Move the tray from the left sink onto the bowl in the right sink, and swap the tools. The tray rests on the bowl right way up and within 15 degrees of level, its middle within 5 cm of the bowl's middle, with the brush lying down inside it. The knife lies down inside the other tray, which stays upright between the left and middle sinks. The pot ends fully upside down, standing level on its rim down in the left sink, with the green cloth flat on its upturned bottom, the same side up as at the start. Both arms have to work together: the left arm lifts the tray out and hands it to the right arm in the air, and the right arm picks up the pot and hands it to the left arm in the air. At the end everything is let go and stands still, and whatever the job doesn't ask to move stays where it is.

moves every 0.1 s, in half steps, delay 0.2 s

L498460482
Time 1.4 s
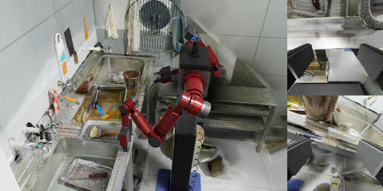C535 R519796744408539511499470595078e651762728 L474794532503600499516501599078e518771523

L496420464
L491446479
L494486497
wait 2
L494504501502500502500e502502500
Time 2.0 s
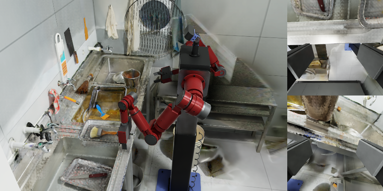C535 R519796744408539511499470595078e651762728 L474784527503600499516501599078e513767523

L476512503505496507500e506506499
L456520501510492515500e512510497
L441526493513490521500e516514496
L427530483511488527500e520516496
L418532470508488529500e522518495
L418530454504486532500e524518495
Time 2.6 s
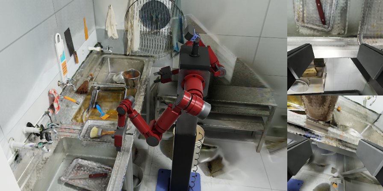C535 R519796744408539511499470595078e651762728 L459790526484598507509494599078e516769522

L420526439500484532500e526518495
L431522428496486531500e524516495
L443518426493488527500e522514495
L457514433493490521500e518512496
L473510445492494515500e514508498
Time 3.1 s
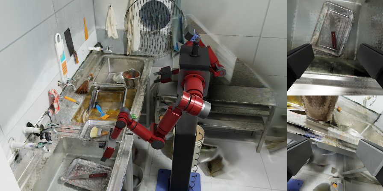C535 R519796744408539511499470595078e651762728 L439795511456590503499496600078e521773521

L486506467495496509500e508506499
L495502489e504502500
hold
hold
hold
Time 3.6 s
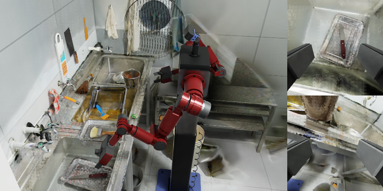C535 R519796744408539511499470595078e651762728 L433796501447585497495500600078e524775520

hold
L496506502e498500500
L485524510500498496500e496498500
L474546519501498492500e490494501
L467562526501498490500e488492501
L465578530499496488500e486490502
L469588530497496488500e486490502
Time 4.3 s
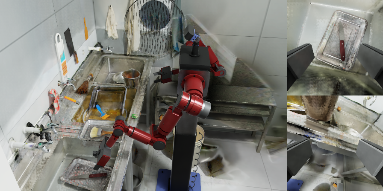C535 R519796744408539511499470595078e651762728 L429804504450587497493500600078e522774520

L477594529497496488500e484490502
L487594524495496489500e484490502
L496586517495498489500e486490502
L501572512495498491500e486490502
L503554506495498495500e490494501
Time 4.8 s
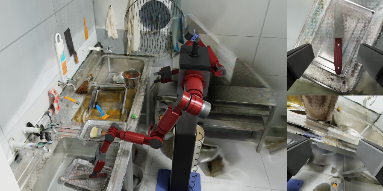C535 R519796744408539511499470595078e651762728 L423829512460591492489504599078e518771521

L504532501e494496501
L502510500e498498500
hold
hold
hold
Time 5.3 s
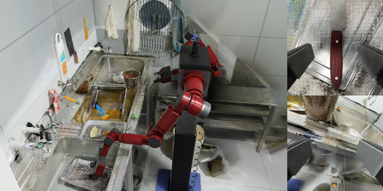C535 R519796744408539511499470595078e651762728 L423838513463592489489507599078e517770521

hold
L500502502500500498464
L500504500500500498464
L498504500500500500481
L500506500
L500504500
L500504500
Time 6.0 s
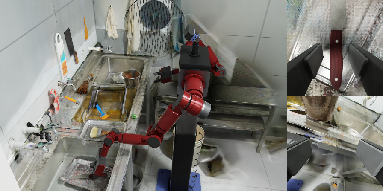C535 R519796744408539511499470595078e651762728 L423839513464593489489507599044e516769521

L500504500
L500506500
L500506500
L502504500
L500504502
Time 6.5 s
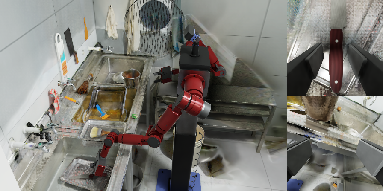C535 R519796744408539511499470595078e651762728 L423840513464593489489507599043e516769521

L500506502
L500506500
L500506500
L500504500
L500504500
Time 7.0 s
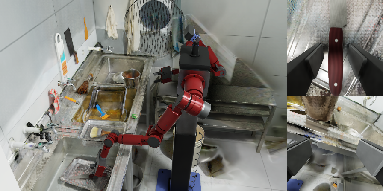C535 R519796744408539511499470595078e651762728 L423842513464593489489507599043e516769521

L500504500
L500506500
L500506500
L500500500
hold
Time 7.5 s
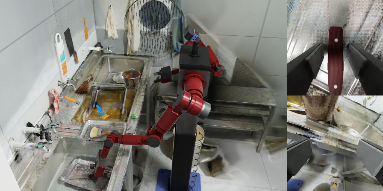C535 R519796744408539511499470595078e651762728 L422842513463592489489507599043e516769521

hold
hold
L500500500500500500460
L500500500500500500460
L500500500500500500475
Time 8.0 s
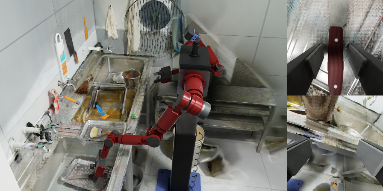C535 R519796744408539511499470595078e651762728 L422842513463592489489507599034e516769521

L500500500500500500478
L500500500500500500478
L500500500500500500478
L502470500
L502440502500502500490
L505416507502508502490
L509398509504512501490
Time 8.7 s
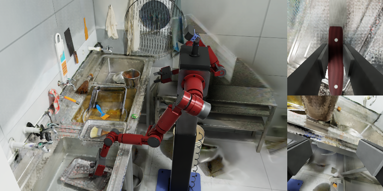C535 R519796744408539511499470595078e651762728 L423836513464593489490507599023e516769521

L512394517504512501490
L513396525504514501490
L515400536504514503490
L518404544504514503490
L519412560504514501490
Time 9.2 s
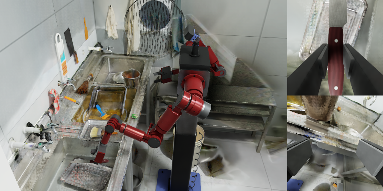C535 R519796744408539511499470595078e651762728 L427811518463593497501504600023e516769521

L520416568504510501490
L522424578504508501490
L520430584502508502490
L518442578502506502490
L515450569502504502490
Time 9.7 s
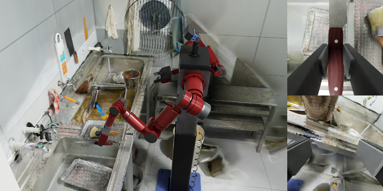C535 R519796744408539511499470595078e651762728 L435787537463593504512501599023e512765529

L509472539
L501492510
hold
hold
hold
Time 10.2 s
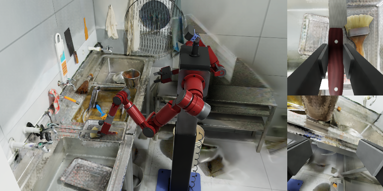C535 R519796744408539511499470595078e651762728 L437781546463593505514500599023e510763536

L500504516e500500502
L505514556e503504510
L514526597498502498490e504506520
L525536624e507508525
L536538629e509510525
L540534610500504500490e511510523
L529522569e508508515
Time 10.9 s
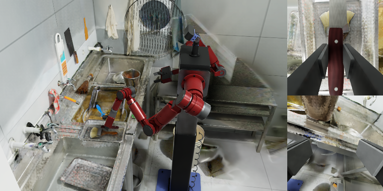C535 R519796744408539511499470595078e651762728 L441787572463593505513500599023e511764539

L513510525e503504506
L502502504
hold
hold
hold
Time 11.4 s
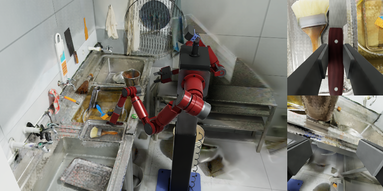C535 R519796744408539511499470595078e651762728 L445790581463593505515500599023e512766542

L500518500e507508495
L500554500e519522488
L502562500e522526485
L504532498e511512493
L502506498
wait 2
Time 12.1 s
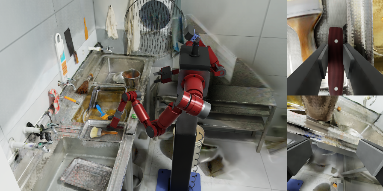C535 R519796744408539511499470595078e651762728 L445799581463593505515500599023e515769540

hold
L500500500500502500514
L500500500500502500511
L500500500500500500505
hold
hold
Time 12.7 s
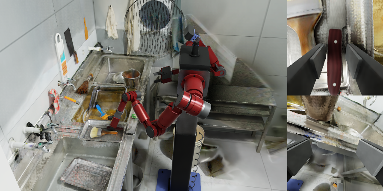C535 R519796744408539511499470595078e651762728 L445799581463593505515500599035e515769540

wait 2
L500480500
L500460500
L498472502
L498492502
hold
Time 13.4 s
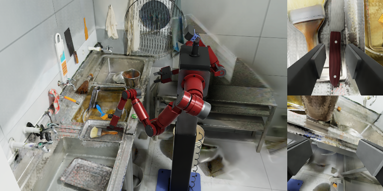C535 R519796744408539511499470595078e651762728 L445795581463593505515501599034e513767541

hold
L487480473500490498512
L472460449500478496512
L467454446501476496500
L467456446501478496500
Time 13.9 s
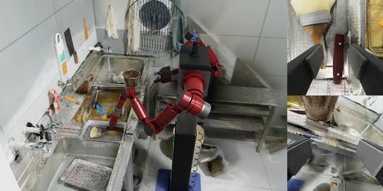C535 R519796744408539511499470595078e651762728 L443792577464593503510500600045e512765541

L480476470500486500500
L493492495
hold
hold
hold
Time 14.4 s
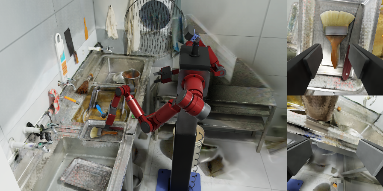C535 R519796744408539511499470595078e651762728 L438785569465594499497500600046e507760540

L500534500e511514493
L500594498500504500500e532542480
L505606495e536546479
L509556493e519522490
L504514498
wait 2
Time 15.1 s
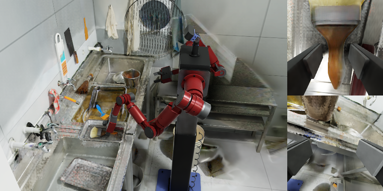C535 R519796744408539511499470595078e651762728 L438801568465594500499500600046e512767537

hold
L500500500500500500460
L500500500500500500460
L500500500500500500469
L500500500500500500469
L500500500500500500469
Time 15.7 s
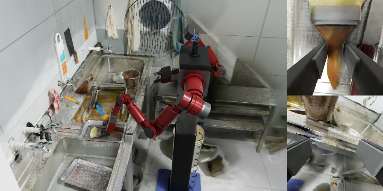C535 R519796744408539511499470595078e651762728 L438801568465594500499500600032e512767537

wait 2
L496474484
L494448468
L485436445
L481432426
L480434416
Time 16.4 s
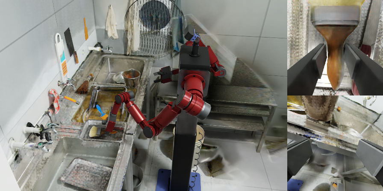C535 R519796744408539511499470595078e651762728 L438794563466594500499500600032e510764534

L479436414
L481438412
L481438412
L484444421
L487450431
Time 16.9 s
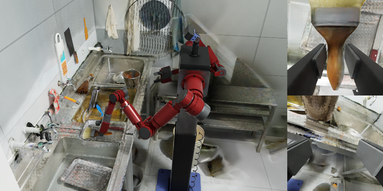C535 R519796744408539511499470595078e651762728 L433777541466594500499500600032e504756524

L493472461
L497492490
hold
hold
hold
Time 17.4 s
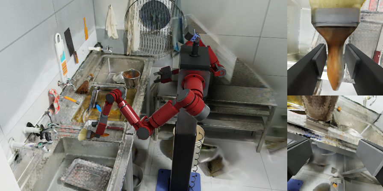C535 R519796744408539511499470595078e651762728 L431769530466594500499500600032e501751517

L496504499500502498490e500498500
L485520496500506498490e502502498
L473542491502508500490e506508497
L466566484504510498490e509512495
L463584476503514496490e509514495
L462600470502516498490e511514495
L467614464502516498490e513518494
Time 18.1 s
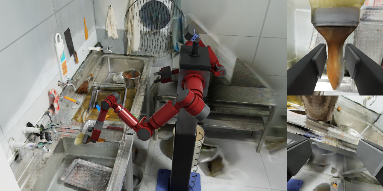C535 R519796744408539511499470595078e651762728 L424780528466594504507498600032e502752517

L477624459502514498490e513518494
L486626455500514500490e515518494
L500628452498514500490e515518494
L510620454498512498490e513516494
L519608459498510498490e512512497
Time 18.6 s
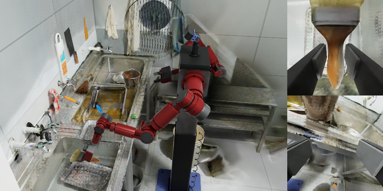C535 R519796744408539511499470595078e651762728 L416816516467594510525498597032e506757515

L522588465498508500490e512512497
L519568475498506500490e508510497
L512540486e504504500
L507514495e502502500
hold
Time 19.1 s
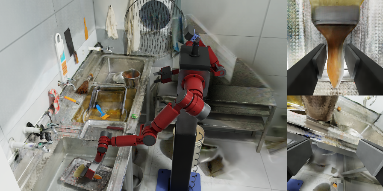C535 R519796744408539511499470595078e651762728 L420836508467594511531500595032e508759514

hold
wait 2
L500510500e496496500
L500528500e490490501
L500530500e490488499
L500514500e494492499
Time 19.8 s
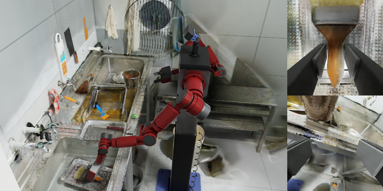C535 R519796744408539511499470595078e651762728 L420839508467594511531500595032e508759514

hold
hold
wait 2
L500498500500500500522
L500498500500500500522
L500500500500500500514
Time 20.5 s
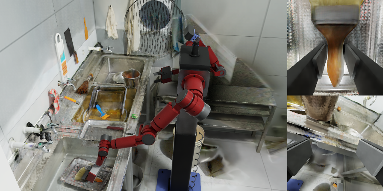C535 R519796744408539511499470595078e651762728 L420842508467594511531500595038e507758514

hold
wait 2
L499482494
L499464488500498502500
L491458461501488510500
L488458435502480514500
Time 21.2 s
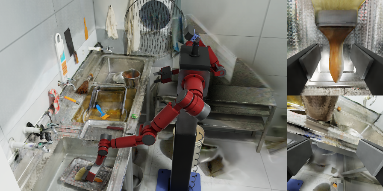C535 R519796744408539511499470595078e651762728 L420837507467594511531500595053e509759513

L489456425502478514500
L489452425504478516500
L490458433504480514500
L491466443501484512500
L496482470501492506500
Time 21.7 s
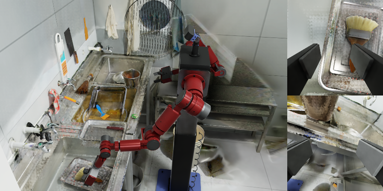C535 R519796744408539511499470595078e651762728 L417826490454588506513500599053e513762509

L501498492
hold
hold
hold
hold
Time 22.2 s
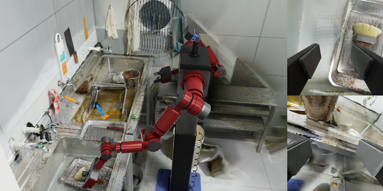C535 R519796744408539511499470595078e651762728 L416823484450587504508500600053e514762507

L498510502e498500500
L495538505e494494501
L495566507500502500500e490490499
L502576504e488486497
L510570497e488486497
L509546495e490488497
L504516498e496494499
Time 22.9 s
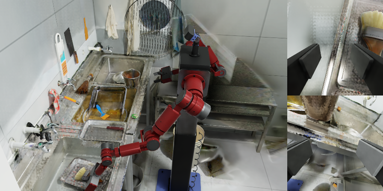C535 R519796744408539511499470595078e651762728 L415837485450586504509500600053e512761507

hold
hold
hold
hold
L500500500500500500460
L500500500500500500460
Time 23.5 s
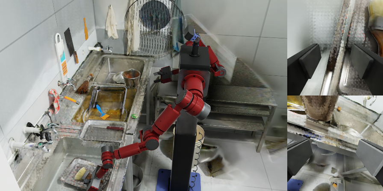C535 R519796744408539511499470595078e651762728 L416841485450587504509500600053e511759506

L500500500500500500465
L502500500498500500476
L502500500500500500476
L502502502500502500477
L500500500
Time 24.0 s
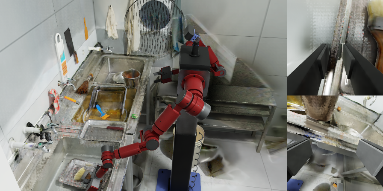C535 R519796744408539511499470595078e651762728 L416841485450586504508500600024e512760507

hold
L502496500504500500490
L502490502508500499490
L502484500510500499490
L502480500510500499479
